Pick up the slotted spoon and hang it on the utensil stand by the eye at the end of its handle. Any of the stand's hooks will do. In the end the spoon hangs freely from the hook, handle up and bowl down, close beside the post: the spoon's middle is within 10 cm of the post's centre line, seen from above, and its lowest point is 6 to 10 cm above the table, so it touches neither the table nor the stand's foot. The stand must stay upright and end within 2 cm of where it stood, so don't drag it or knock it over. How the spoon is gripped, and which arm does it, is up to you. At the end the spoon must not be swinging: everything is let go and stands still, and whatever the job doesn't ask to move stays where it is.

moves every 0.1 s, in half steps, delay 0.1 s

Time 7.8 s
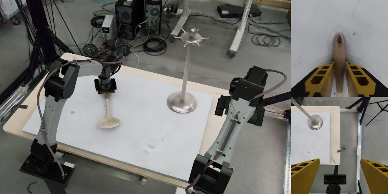C547 R581699410516588544594500467094 L453774507495595531599501514022

L502496501500500500478
L502496501500500500478
L506476499504506501490
L510458497507510500490
L522418491517520501490
L530380487526528499490
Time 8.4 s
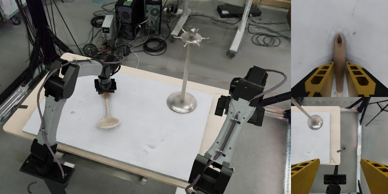C547 R581699410516588544594500467094 L453773506495595531599502512022

L550350480538534499490
L557344478543534500490
L561362473547530501490
L560378470547526501490
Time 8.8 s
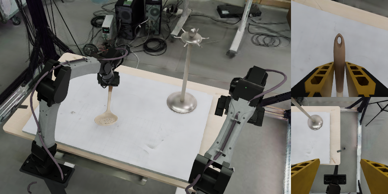C547 R581699410516588544594500467094 L462752504504588547600497495022

L559392465549522502490
L561396463550518500490
L563400463551514499490
L562402462551512496490
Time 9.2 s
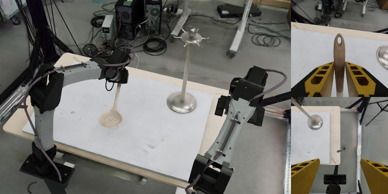C547 R581699410516588544594500467094 L476737498516574566598497480022

L560410460551510496490
L560412458551508496490
L556422460546506495490
L549428462544504495490
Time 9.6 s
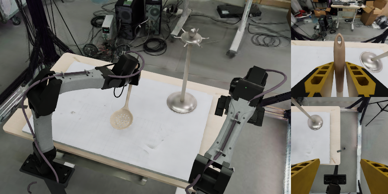C547 R581699410516588544594500467094 L491724492528553580595496469022

L533440470535500497490
L533442470535500497490
L540446467538502493490
L537456468534502495490
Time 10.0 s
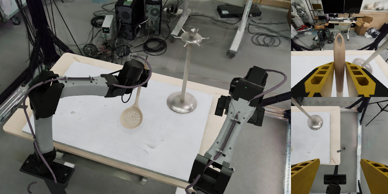C547 R581699410516588544594500467094 L501714487535533588593496464022

L541472466530502500490
L548482466530502500490
L545494471526502502490
L550500468528504503490
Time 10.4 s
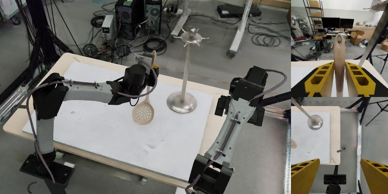C547 R581699410516588544594500467094 L509705482541514590591494460022

L555494467533504500490
L545500471526502502490
L549506469525504504490
L548492474527504498490
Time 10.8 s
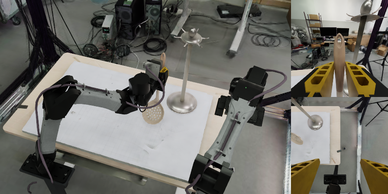C547 R581699410516588544594500467094 L519703477545496589589496455022

L549484475526506495490
L539486479517504501490
L535480481517504498490
L532470481519506492490
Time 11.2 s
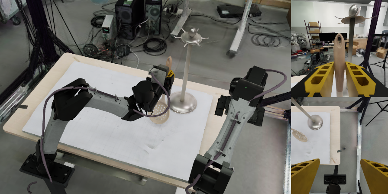C547 R581699410516588544594500467094 L525703474547486587588499453022

L535474481517508491490
L536484479515508496490
L534484478514508495490
L527482481511508496490
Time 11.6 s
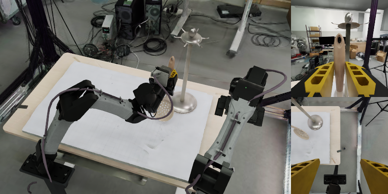C547 R581699410516588544594500467094 L528702473547478586588499452022

L526482482511508496490
L526480482510508493490
L530480480513510492490
L527484481512510494490
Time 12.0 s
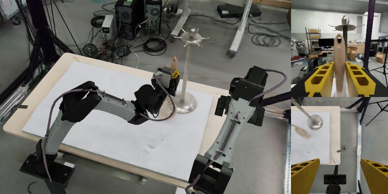C547 R581699410516588544594500467094 L531701472547473584587500451022

L523486483508508496490
L516484485505506496490
L514482485505506496490
L514484485505506496490
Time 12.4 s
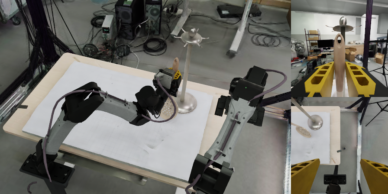C547 R581699410516588544594500467094 L532701472548472583586500450022

L512484487505506496490
L511486488504506495490
L508494493
L504498498
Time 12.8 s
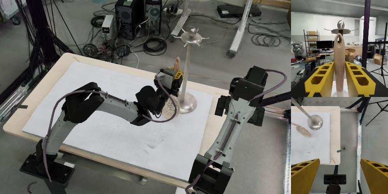C547 R581699410516588544594500467094 L533699470550469581585500448022

hold
hold
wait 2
L500480497500498500490
L499460494
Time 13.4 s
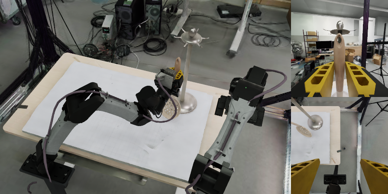C547 R581699410516588544594500467094 L534699470550469581585500447022

L500448500500496500490
L495438506
L490434510501494496490
L486438512501494496490
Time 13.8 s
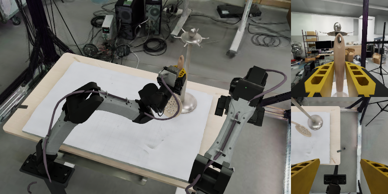C547 R581699410516588544594500467094 L536696470551470580585502447022

L486448515501494496490
L484454518501494496490
L485460519501494496490
L490470520501496496490
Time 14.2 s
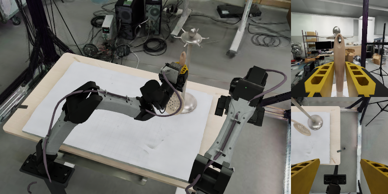C547 R581699410516588544594500467094 L538692470551470580585501447022

L489476522
L490484523
L491494521
L493498520
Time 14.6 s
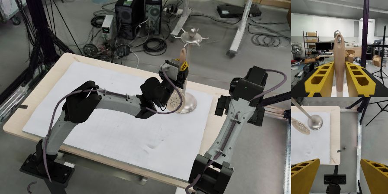C547 R581699410516588544594500467094 L538688471550468580585499447022

L494500518
L495502516
L494502515
L494504515
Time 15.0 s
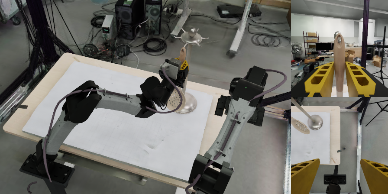C547 R581699410516588544594500467094 L538688471550468580585499447022

L495504514
L496502509
hold
hold
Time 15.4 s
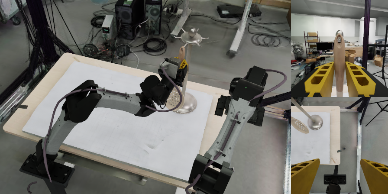C547 R581699410516588544594500467094 L537688473549468581586500448022

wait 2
L500500503
L504500505
L504500508
L506498509
L507502510
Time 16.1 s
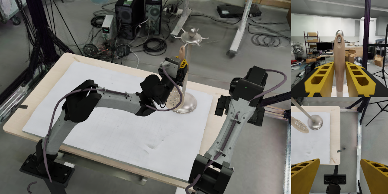C547 R581699410516588544594500467094 L537688474549469581586500448022

L507504510
L507504510
L509504512
L509504512
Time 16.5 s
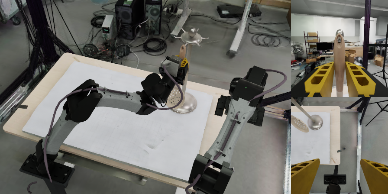C547 R581699410516588544594500467094 L538688475549469581586501449022

L510506513
L512506514
L509506514
L508506513
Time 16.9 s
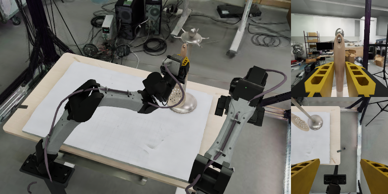C547 R581699410516588544594500467094 L539688478549469581586501449022

L504508511
L504508508
L504506505
L503504502
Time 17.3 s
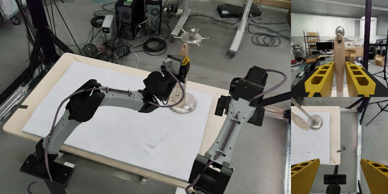C547 R581699410516588544594500467094 L540689479549469581586501449022

hold
hold
hold
hold
hold
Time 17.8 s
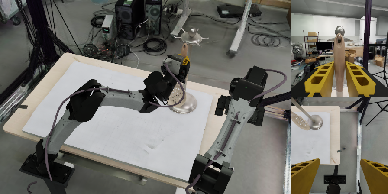C547 R581699410516588544594500467094 L540689479549469581586500448022

hold
hold
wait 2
L500500500500500500525
L500500500500500500525
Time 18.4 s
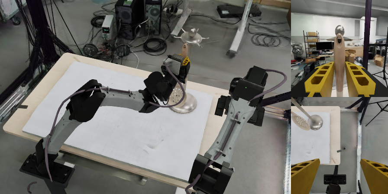C547 R581699410516588544594500467094 L540690479549469581586500448025

L500500500500500500519
hold
hold
hold
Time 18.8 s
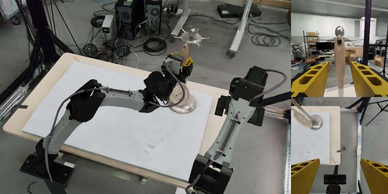C547 R581699410516588544594500467094 L540689479549468581585500448046

L491504486
L480504470
L467506447
L456496436
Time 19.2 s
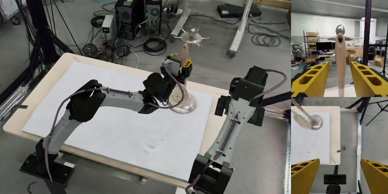C547 R581699410516588544594500467094 L539692479549469581585500448046

L458470436
L458456440
L456464452
L458478456500494500500
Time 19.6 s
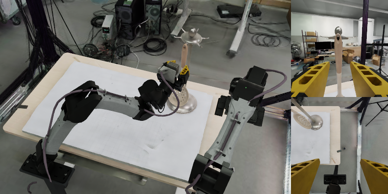C547 R581699410516588544594500467094 L536692470551468580584500446046

L463484459499494502500
L470482470
L472480474
L471478475
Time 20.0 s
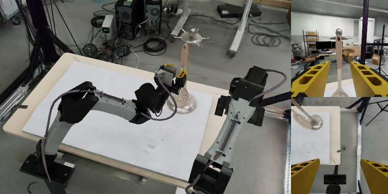C547 R581699410516588544594500467094 L533692466551469581585500447046

L469480471
L470480470
L470478470
L472480471
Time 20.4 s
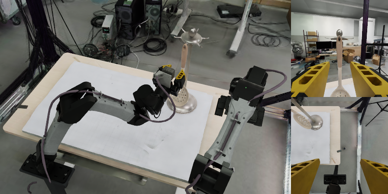C547 R581699410516588544594500467094 L532692464550469581585499447046

L475480476
L476480482
L478482486
L478482486
